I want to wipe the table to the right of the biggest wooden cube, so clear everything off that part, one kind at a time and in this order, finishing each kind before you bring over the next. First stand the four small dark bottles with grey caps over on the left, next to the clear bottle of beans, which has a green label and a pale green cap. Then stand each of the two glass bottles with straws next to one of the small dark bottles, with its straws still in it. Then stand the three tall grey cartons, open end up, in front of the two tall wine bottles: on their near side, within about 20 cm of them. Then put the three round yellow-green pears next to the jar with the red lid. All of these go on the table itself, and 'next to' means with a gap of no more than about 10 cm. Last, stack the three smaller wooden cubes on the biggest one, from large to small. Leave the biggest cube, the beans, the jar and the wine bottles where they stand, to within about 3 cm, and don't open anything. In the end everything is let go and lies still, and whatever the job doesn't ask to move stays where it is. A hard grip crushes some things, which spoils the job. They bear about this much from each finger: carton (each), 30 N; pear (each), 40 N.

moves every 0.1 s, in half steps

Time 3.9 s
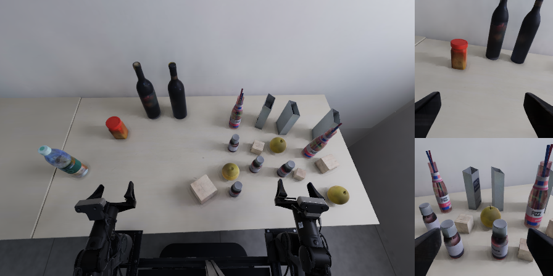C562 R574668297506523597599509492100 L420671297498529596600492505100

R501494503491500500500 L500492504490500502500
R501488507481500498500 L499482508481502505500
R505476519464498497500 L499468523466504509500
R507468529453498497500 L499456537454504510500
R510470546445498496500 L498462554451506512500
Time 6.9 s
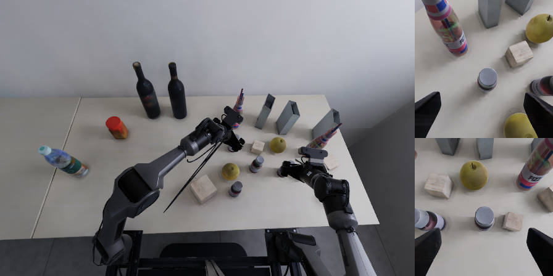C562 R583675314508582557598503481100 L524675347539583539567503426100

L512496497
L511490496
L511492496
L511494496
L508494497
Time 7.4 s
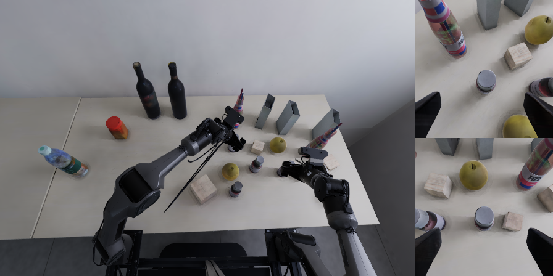C562 R583675314508582557598503481100 L525674347540583539567503426100

L506498496
hold
hold
hold
hold
hold
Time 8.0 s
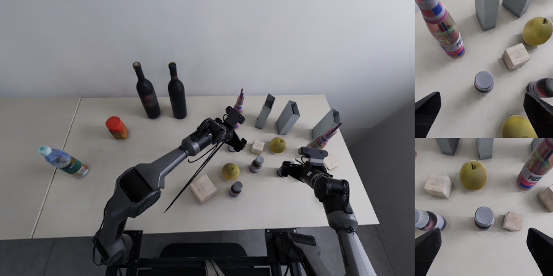C562 R583675314508582557598503481100 L525674346541583539567502425100

R502518510500500500465 L507518505500500500465
R505536518500500500465 L512536512500500500465
R507558529501500498479 L523560521500502500478
R507570538 L532572527503502499495
R508570541 L533570530
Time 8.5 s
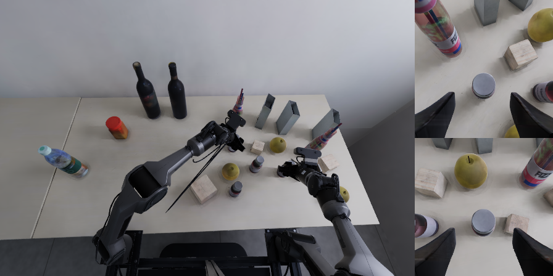C562 R584685318509583555598502481066 L528684349540584538566502425066

R508562541 L533562530
R507546534 L526544525
R506534527 L522528520
R504518515 L514512513
R501506507 L509500508
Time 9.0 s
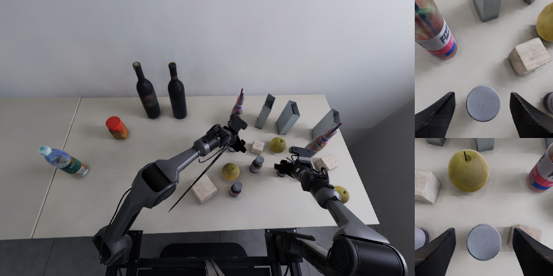C562 R585694323509582556598502481066 L532694352540584538566502425066

L507494505
L505492504
L502494505
L502494505
L502496505
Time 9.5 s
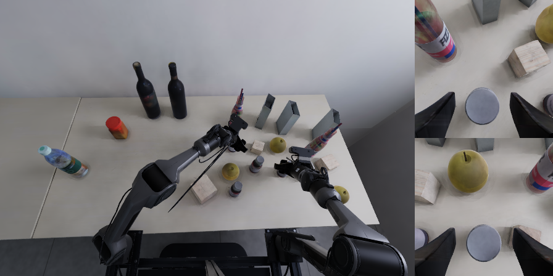C562 R585694323509582556598502481066 L533693352541583538566502425066

L501498503
hold
hold
hold
R500500500500500500460 L498500499500500500460
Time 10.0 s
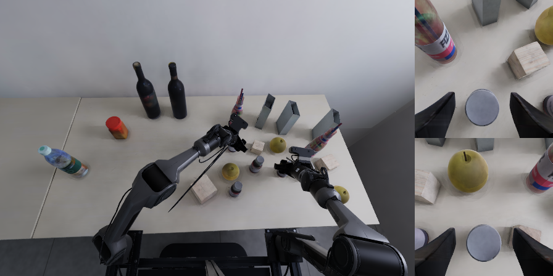C562 R585694323509582556598502481059 L533693353541583539566502425059

R500500500500500500460 L498500499500500500460
R500500500500500500460 L498500499500500500460
R500500500500500500465 L498500499499500502466
R500500500500500500466 L498500499499500502466
R500500500500500500466 L498500499500500500466
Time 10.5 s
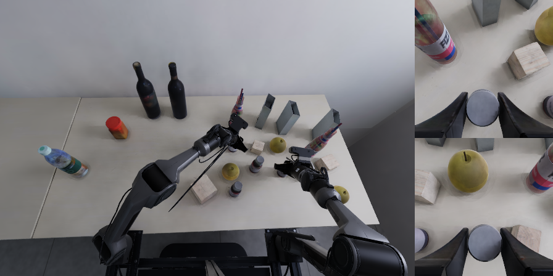C562 R585694323509582556598502481035 L533693353541582539566502425035

R496482498 L492482499
R493462497500498500490 L486466498500498500490
R470438483500490500490 L458452492499496502490
R449416478503482499490 L430438489500492500490
R414410462504470500490 L393442486502488496490
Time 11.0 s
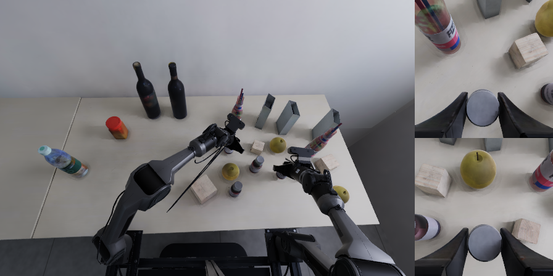C562 R579686319505583555599502488035 L526689349538585537567502426035

R389414449504464502490 L364452487504484495490
R374420449503458503490 L350466485504480495490
R371422455502454501490 L347474481505480493490
R369422484504454502490 L348476477505478493490
R368422508504454502490 L349476476507478494490
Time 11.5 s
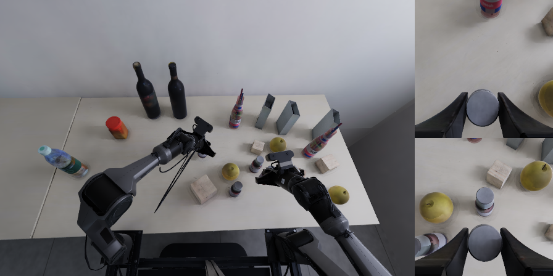C562 R552673310486583554598503521035 L494686343532585541576503435035

R362432540505458502490 L350476474507476494490
R360444561504460502490 L350478474505476493490
R358462571504464502490 L348480473505474493490
R355472577504466502490 L348482473505472493490
R348490569505464504490 L349484471506470496490
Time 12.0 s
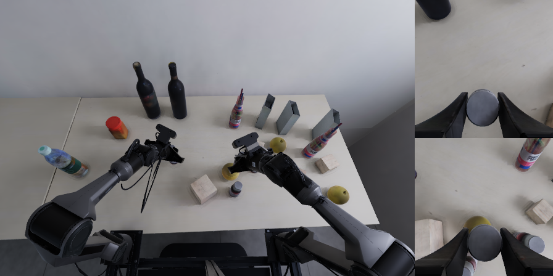C562 R525667322474584548589502545035 L461684335525585547586503449035

R340502561507464505490 L348484469506468496490
R339518543506464507490 L347486466506466496490
R339528530506464507490 L347488466505464498490
R342538512506464507490 L349492460503464497490
R341542498506464507490 L349494456501462498490
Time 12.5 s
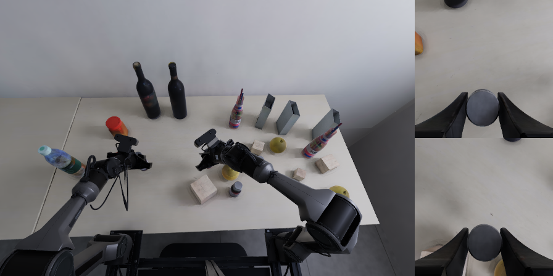C562 R494677328463584539575502566035 L429683328513584553596503472035

R355546487506466507490 L353496451501462498490
R366550481506470507490 L358496451501464498490
R400546485505478509490 L362498451503464499490
R423540491505484509490 L367498451503466497490
R451526498505490509490 L367500451503464497490
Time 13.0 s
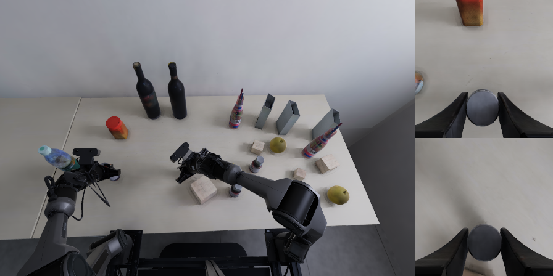C562 R474692322457584532562502578035 L399683317498584555600503498035

R467518505505494509490 L363500449503464499490
R477506507505496509490 L358500451503462499490
R483508504504498506490 L352502455503462499490
R491506500 L343500464503462497490
R496506500 L340500472503462497490
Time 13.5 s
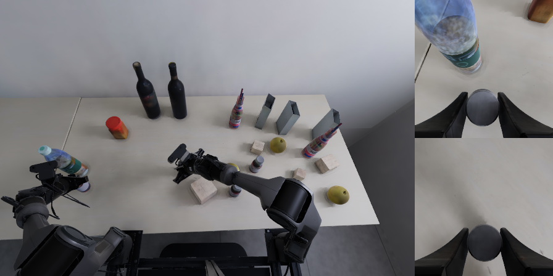C562 R470694324453582534560502580035 L369684307483584552597504525035

R498506499 L348506479505466498490
R498506499 L357514483505468498490
R500506500 L386524487504476500490
R500506500 L407530492504480502490
R501506498 L440530498504486502490
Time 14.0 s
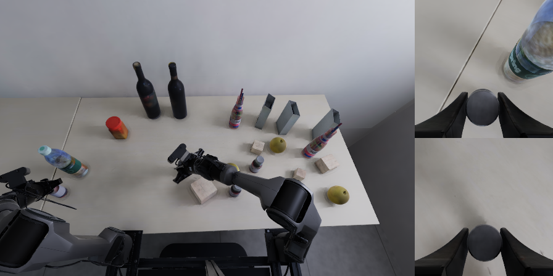C562 R470693324453581534560502580035 L346690304475584549591503542035

R499506497 L459528499504490502490
R501506498 L473520501504494500490
R501504498 L481516503
R501504498 L488508503
R501504498 L490506502
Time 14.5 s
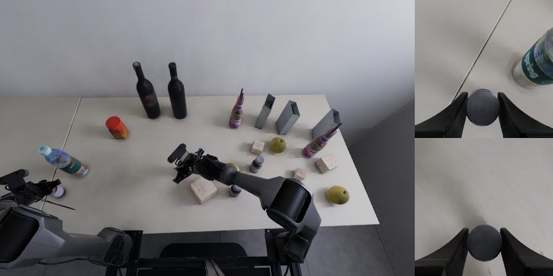C562 R470693324452581534560502580035 L342693304473583550590503544035

R501504498 L494506499
R501504498 L494506499
R503504499 L494506499
L494506499
L496506498
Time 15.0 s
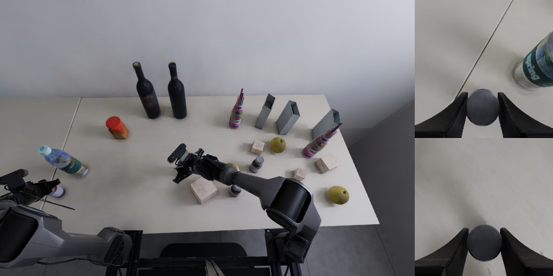C562 R470694324452581534560502580035 L341693305473582550590502544035

L498506499
L501506498
L501506498
L501506498
L503506499
R501502498498500499531 L503504499498500499531
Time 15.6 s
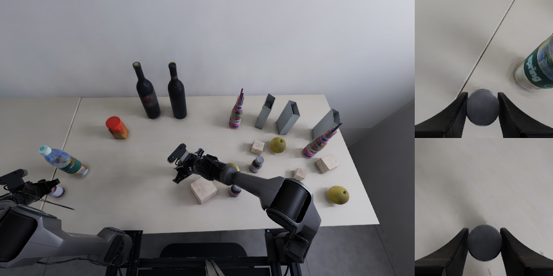C562 R470694324452581534560502580037 L341694305473582550589502545037

R501502498498500499531 L503506499498500499531
R501502498498500499526 L503504499498500499526
R497486501502500501506 L503496499500500500508
R493478506 L503492499
R493478506505500504500 L502492501
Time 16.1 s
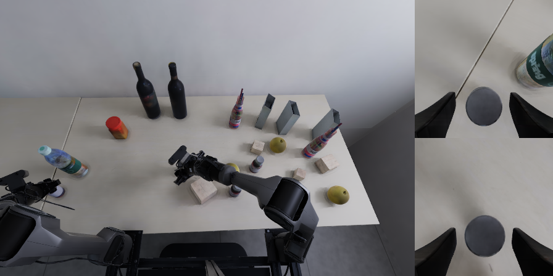C562 R471697323455583531561503579064 L341695304474583549589502545065

R493478506505500504500 L502492501
R506460501 L508474492
R518446495 L514456482501502503500
R552432490503506503500 L539438476500508500500
R587430486500514500500 L563428471497512497500
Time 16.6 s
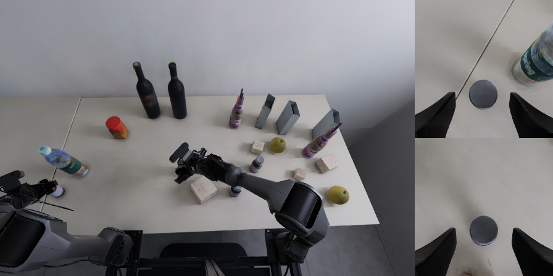C562 R474687322452581534561503579064 L344688301473582550590504544065

R631442496500526500500 L602436481495522496500
R659454506500534500500 L628448491493530495500
R675464515502540501500 L654466508492538494500
R678468517504542502500 L668474521492544494500
R678468517505544504500 L673480528492546494500
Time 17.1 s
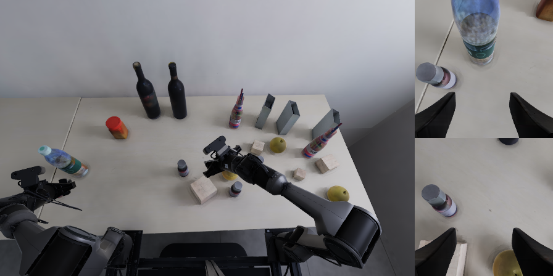C562 R506675324460579547579503562064 L371677301485585551597504522065

R676466516507546505500 L673482529492546494500
R676468516509548504500 L664484528493542495500
R677468514509550504500 L656486527495540496500
R678470512512554503500 L643488523499536497500
R677472510512554503500 L633488521499534497500
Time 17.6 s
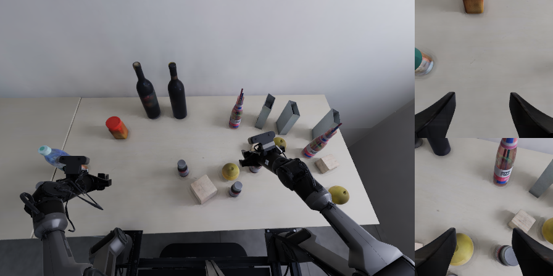C562 R542665329477572565595503530064 L403674306502587549600502491065

R676474507513556501500 L623490519501532498500
R677474505513556501500 L617490516501530498500
R676474502515558500500 L615490517503530499500
R674472502518558499500 L614488519504530500500
R672466505520556498500 L618484521507530499500
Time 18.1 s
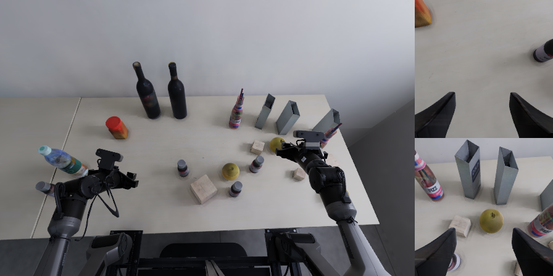C562 R579659330507564576599502489064 L428673308514587546595501468065

R674462506519554495500 L623482523510532498500
R666466509520548494500 L635478526511534496500
R657470514518544493500 L647478527511536496500
R625492524513532495500 L651484529511534494500
R596510531511524496500 L649490528511530494500
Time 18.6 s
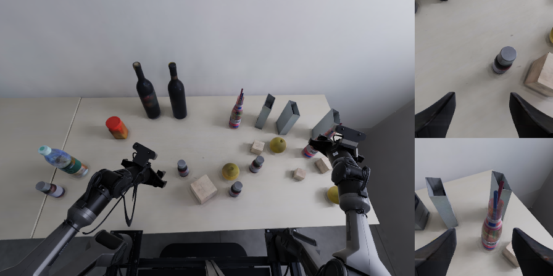C562 R610654332534555576591501459064 L455671311527585545584502445065

R554514526505512498500 L618510530509522495500
R528510516504506500500 L589522530507514494500
R514502508 L551518524506508496500
R510500507 L530506515505504498500
R508502506 L516498509
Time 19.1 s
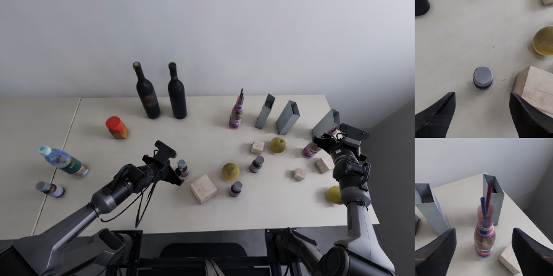C562 R614655334536554576590502456064 L468675314532584545579502439065

R508502506 L510498507
R507502505 L510496507
R504500502 L510496507
L508496506
L507496505
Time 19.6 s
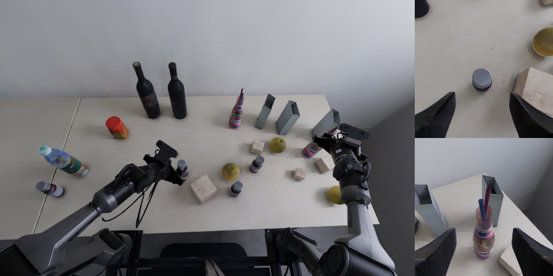C562 R615655335537553576589502455064 L469675315532583545579503439065

L503498503
hold
hold
hold
L505518509
L508536517
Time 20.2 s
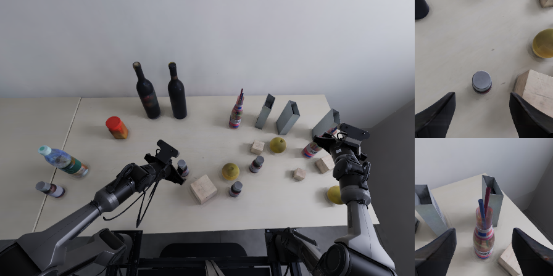C562 R615655335537553576589502455064 L470675316533583546579503439065

L515560526
L516578529
L515580531498498499500
L514574528
L510556522
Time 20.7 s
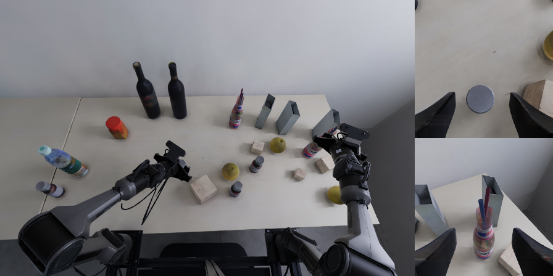C562 R615655335537553576589502455064 L474689322533583546579503438065

L506544516
L500526509
L495516502
L493508497
L493506497
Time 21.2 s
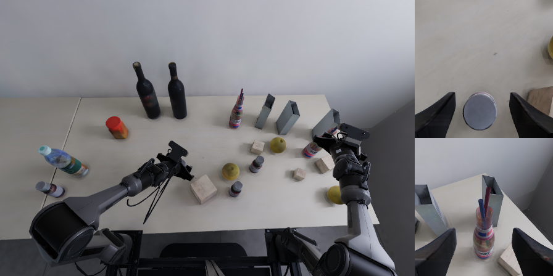C562 R615655335537553576589502455064 L476693324534582546579502438065

L493508497
L493508497
L493506497
L495504498
L496502498
hold
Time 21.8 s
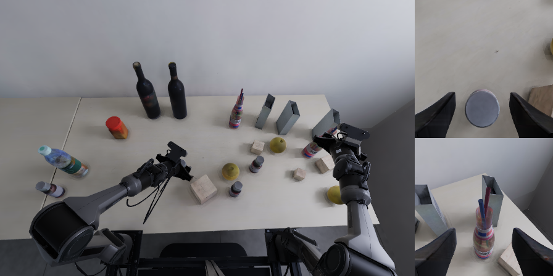C562 R615655335537553576589502455064 L475694324533583545579502439065

hold
hold
hold
L500500500500500500460
L501500498500500500460
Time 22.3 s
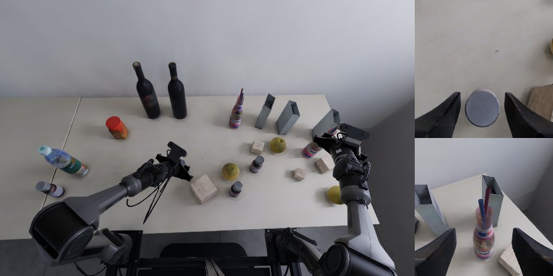C562 R615655335537553576589502455064 L475694323533583545579502439044

L501500498500500500460
L500500500500500500465
L500500500502500501465
L500500500502500501465
L496480498
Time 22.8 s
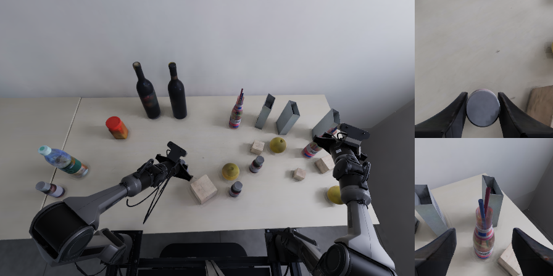C562 R615655335537553576589502455064 L474694324533583546580502440035

L492462499
L466448494500492500490
L447436497503484499490
L408446495503470497490
L375466487503462497490
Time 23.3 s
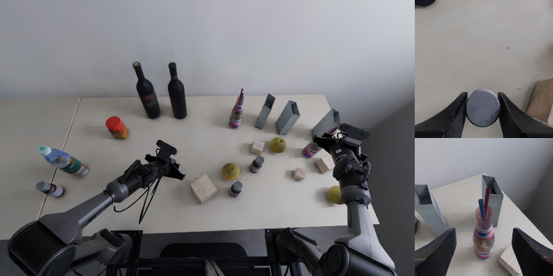C562 R615655335537553576589502455064 L463686322527583548585502448035

L350484478501452498490
L341490474500448500490
L339488473503442499490
L338486475504440500490
L337486473504436500490
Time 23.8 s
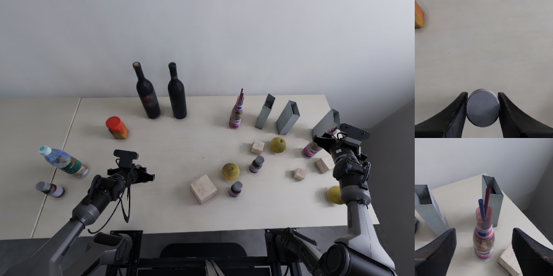C562 R615655335537553576589502455064 L430685316506584554599502486035

L338488471504434502490
L342490466504434502490
L346492463502434501490
L346494459504434502490
L346496457504434502490
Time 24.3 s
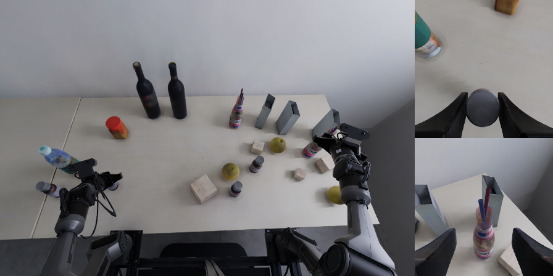C562 R615655335537553576589502455064 L398686308479584550594503535035

L345494456504434502490
L341494459505436502490
L345492465507442503490
L348490469507446505490
L377502477507460505490
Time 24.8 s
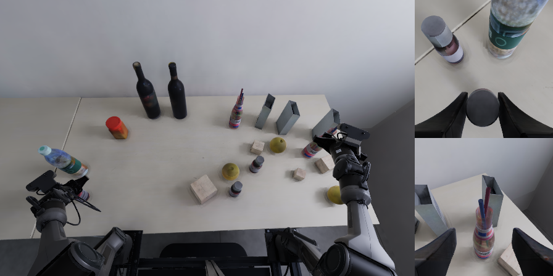C562 R615655335537553576589502455064 L368688298461585536571502571035

L405514483506470507490
L438522493504484506490
L459522499504490506490
L476518505504496506490
L485516504505498504490
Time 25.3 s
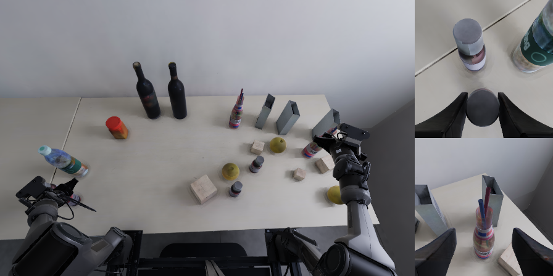C562 R615655335537553576589502455064 L359694297456584533563502578036

L489506506
L494504504
L497504501
L498506499
L498504499
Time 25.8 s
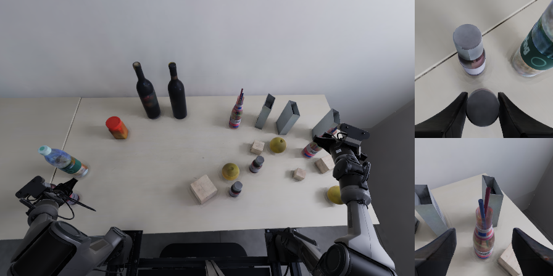C562 R615655335537553576589502455064 L358694297455582534563502578036

L498504499
L500504500
L500504500
L501504498
L503504499
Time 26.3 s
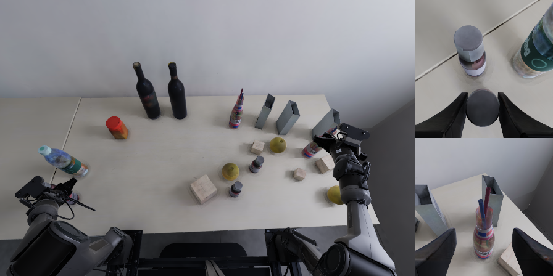C562 R615655335537553576589502455064 L357694297454582535563502578036

L503504499
L503504499498500499530
L503504499498500499530
L503504499498500499526
L500496500500500500507
L499494502
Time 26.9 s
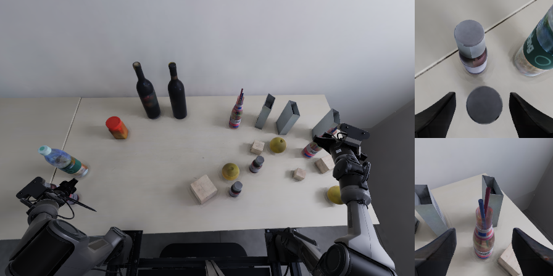C562 R615655335537553576589502455064 L358695297455583533562502578064

L499494502
L499494502
L511474496501502503500
L521456492
L558438488498512499500
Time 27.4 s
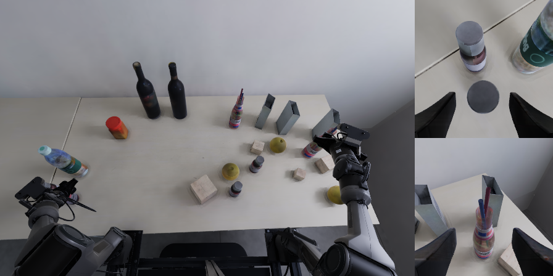C562 R615655335537553576589502455064 L360691296455583534563502578064

L588430488495520496500
L630440493492538492500
L655454500491550492500
L661470507489556491500
L656484507489556491500
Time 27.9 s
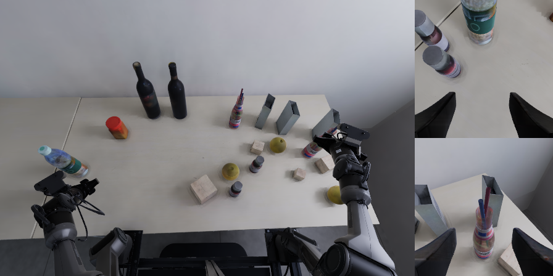C562 R615655335537553576589502455064 L387680296470586541583502556064

L637490505488550493500
L623492503492548494500
L609490504493544497500
L602486505495544498500
L600484506496542498500
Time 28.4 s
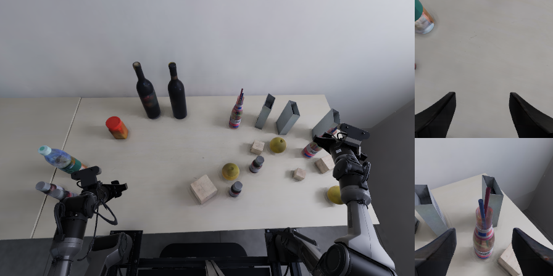C562 R615655335537553576589502455064 L413679297489590542597502522064

L599482508498542499500
L603482508500544500500
L608480508500546500500
L622480505500550500500
L632482503500552500500
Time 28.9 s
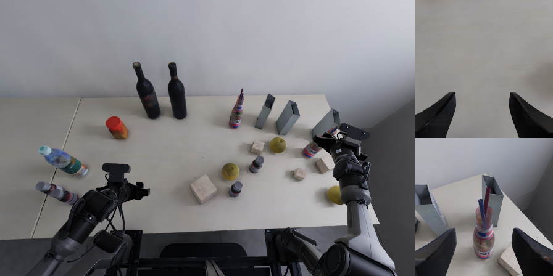C562 R615655335537553576589502455064 L436675297504590543599502487064

L651482498503558499500
L665482498503562499500
L676480496506564496500
L681480496507564494500
L683480497509564493500
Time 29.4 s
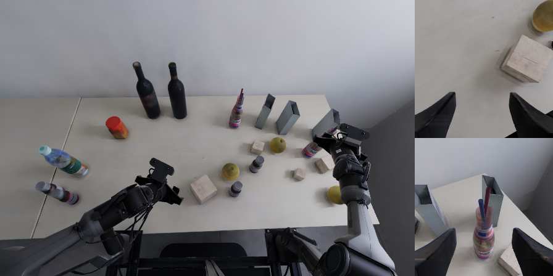C562 R615655335537553576589502455064 L468672296522590538584502446064

L685480496510566491500
L688478495511566490500
L688480490510564487500
L681486490511558485500
L673492488509554484500
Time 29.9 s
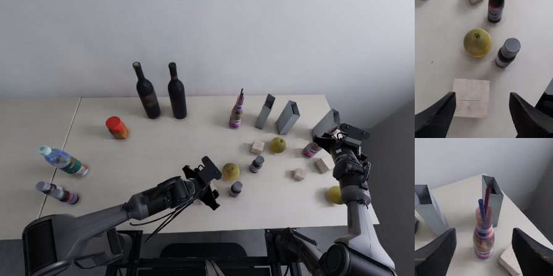C562 R615655335537553576589502455064 L504671295542586529554503416064

L638510495508542486500
L606524498505530489500
L561520500503516493500
L535508500502506495500
L518496499502502495500
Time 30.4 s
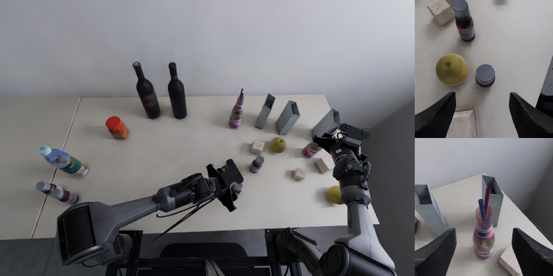C562 R615655335537553576589502455064 L519675294549584524540503408064

L513492499
L511492500
L511494500
L509494500
L506496501
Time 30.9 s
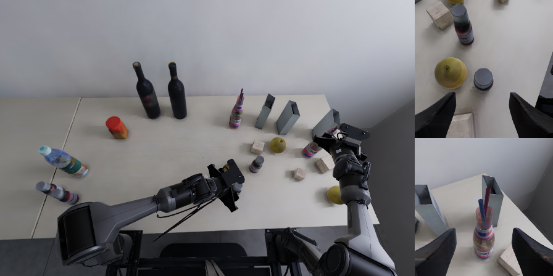C562 R615655335537553576589502455064 L520674294551583524539503408064

hold
hold
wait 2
L509518504
L518536508
L529560513
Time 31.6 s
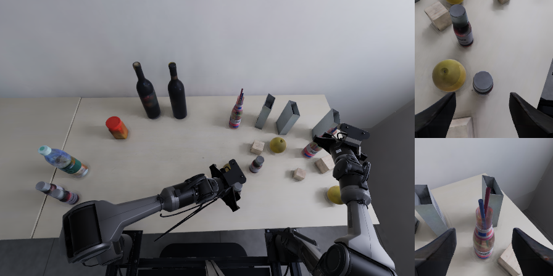C562 R615655335537553576589502455064 L522677295551583524540503408064

L537574516
L536574518
L534570517
L529550515
L523536512
